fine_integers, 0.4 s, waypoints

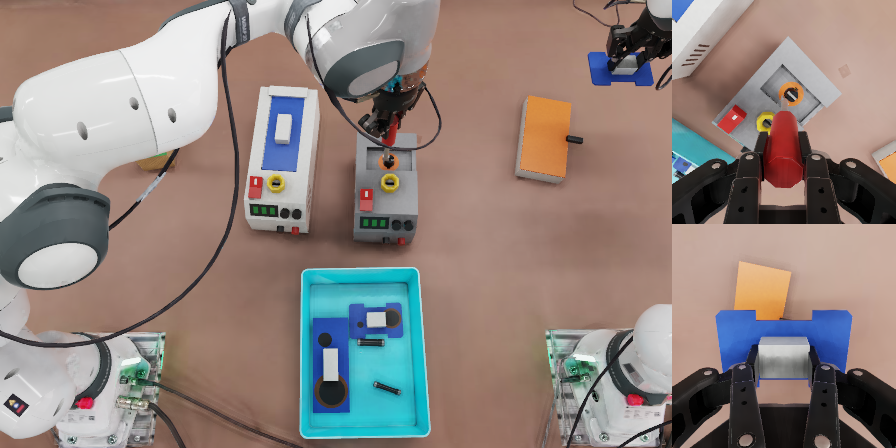R 540 -520 281, 0 -1 -100, -4 -100 1, 41. L 412 -65 279, 2 -4 -100, 66 -75 5, 27. Camera -38 27 1054, 32 1 -95, -1 -100 -1
54013,-52040,28149,31354,-607,-13,4070,41202,-6533,27904,28951,10907,72,2663

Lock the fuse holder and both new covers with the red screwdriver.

54000,-52037,28143,31355,-607,-27,91,42327,-7102,27450,28726,11106,289,19
